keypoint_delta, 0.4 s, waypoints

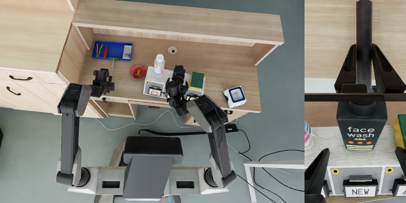R 152 864 424, 19 47 86, 98 0 -21, 89. L -254 975 449, 4 84 54, 100 0 -7, 20. Camera 1018, 1 94 33, 100 -1 0

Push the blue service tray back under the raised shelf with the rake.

R500500500495500501504500499 L496501537482496507521495504
